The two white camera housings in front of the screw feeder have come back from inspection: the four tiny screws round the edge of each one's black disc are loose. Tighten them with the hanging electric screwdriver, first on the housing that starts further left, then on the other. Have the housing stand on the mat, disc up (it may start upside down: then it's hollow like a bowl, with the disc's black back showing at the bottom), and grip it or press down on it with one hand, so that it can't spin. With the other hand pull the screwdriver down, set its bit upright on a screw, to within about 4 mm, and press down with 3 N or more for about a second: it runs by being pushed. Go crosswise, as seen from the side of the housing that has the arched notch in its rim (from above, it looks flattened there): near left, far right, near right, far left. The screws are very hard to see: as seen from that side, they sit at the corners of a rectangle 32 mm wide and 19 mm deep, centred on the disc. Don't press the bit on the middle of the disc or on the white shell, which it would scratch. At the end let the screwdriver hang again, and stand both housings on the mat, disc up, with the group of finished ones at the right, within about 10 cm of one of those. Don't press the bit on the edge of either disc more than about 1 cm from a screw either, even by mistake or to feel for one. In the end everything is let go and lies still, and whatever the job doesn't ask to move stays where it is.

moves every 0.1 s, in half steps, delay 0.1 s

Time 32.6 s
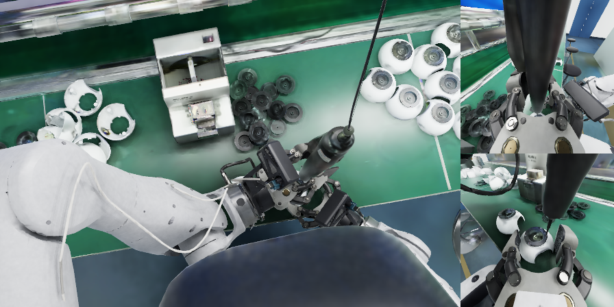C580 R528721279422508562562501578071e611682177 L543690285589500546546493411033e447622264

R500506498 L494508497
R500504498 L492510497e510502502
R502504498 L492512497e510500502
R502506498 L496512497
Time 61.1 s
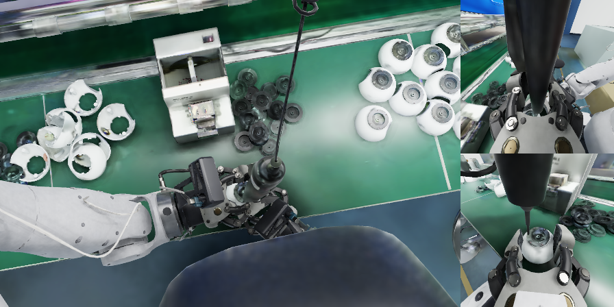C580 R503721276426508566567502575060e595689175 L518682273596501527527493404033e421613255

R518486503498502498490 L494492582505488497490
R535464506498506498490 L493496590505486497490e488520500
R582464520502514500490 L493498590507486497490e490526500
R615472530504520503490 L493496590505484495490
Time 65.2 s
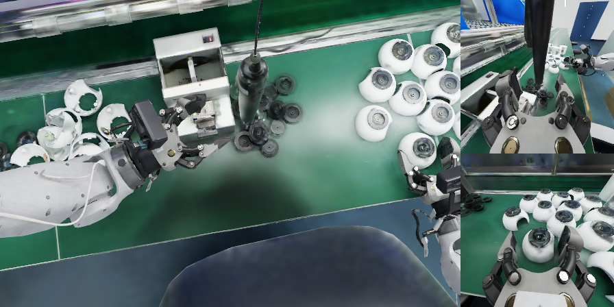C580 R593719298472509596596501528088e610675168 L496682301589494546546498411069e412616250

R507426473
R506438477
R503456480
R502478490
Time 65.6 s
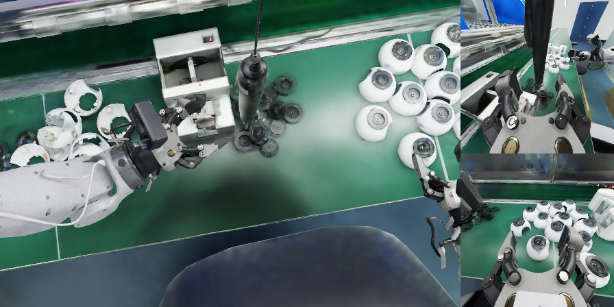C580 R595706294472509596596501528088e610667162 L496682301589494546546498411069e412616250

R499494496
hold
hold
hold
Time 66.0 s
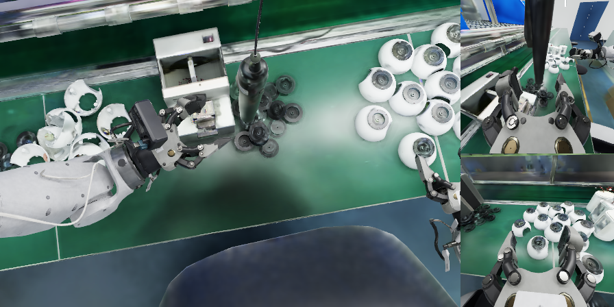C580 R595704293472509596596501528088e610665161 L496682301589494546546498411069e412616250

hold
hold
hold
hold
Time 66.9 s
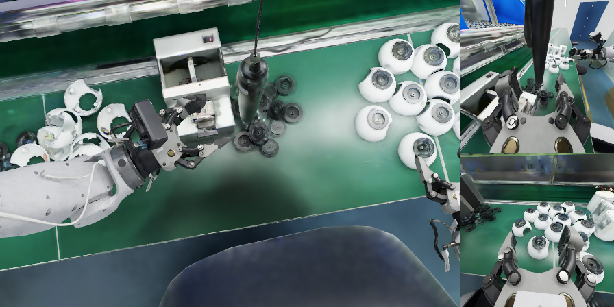C580 R595704293472510596596501528088e610665161 L496682301589494546546498411069e412616250

done
